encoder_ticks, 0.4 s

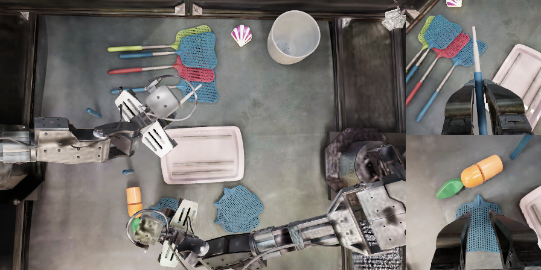R joints 23 29 1 -33 40 66, -133 62 56, 18 49 -85, 94 -35 0, 26. L joints 6 0 27 41 35 -63, 122 40 149, 41 -50 -77, -77 -64 0, 11. Camera 0 -9 854, 10 -4 -99, 1 -100 4
2306,2379,2058,1668,2506,2799,26,2111,2052,2350,2511,2444,1332,11

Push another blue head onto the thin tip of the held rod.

2278,2448,1998,1660,2484,2783,26,2111,2052,2350,2511,2444,1332,0
